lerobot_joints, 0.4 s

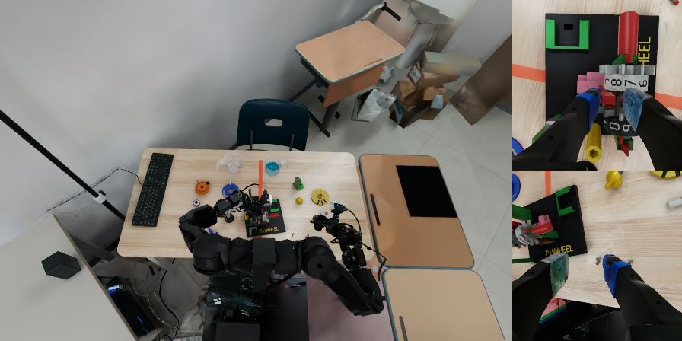R joints -47 47 31 120 79 -1 -48, 215 -236 210, 57 33 -75, -1 -91 -41, 28. L joints -43 -29 72 84 -44 -27 46, 276 -6 120, 9 -51 -86, -98 -19 0, 20. Camera -172 31 1268, 50 0 -87, 3 -100 2
{"right_j1.pos": -47.3, "right_j2.pos": 46.8, "right_j3.pos": 31.2, "right_j4.pos": 119.8, "right_j5.pos": 78.6, "right_j6.pos": -0.9, "right_j7.pos": -47.6, "right_grip.pos": 31, "left_j1.pos": -43.5, "left_j2.pos": -29.4, "left_j3.pos": 71.6, "left_j4.pos": 84.2, "left_j5.pos": -43.8, "left_j6.pos": -27.0, "left_j7.pos": 46.5, "left_grip.pos": 22}

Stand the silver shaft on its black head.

{"right_j1.pos": -47.3, "right_j2.pos": 46.8, "right_j3.pos": 31.2, "right_j4.pos": 119.8, "right_j5.pos": 78.6, "right_j6.pos": -0.9, "right_j7.pos": -47.6, "right_grip.pos": 32, "left_j1.pos": -45.0, "left_j2.pos": -34.3, "left_j3.pos": 69.6, "left_j4.pos": 90.4, "left_j5.pos": -48.1, "left_j6.pos": -27.9, "left_j7.pos": 49.9, "left_grip.pos": 22}
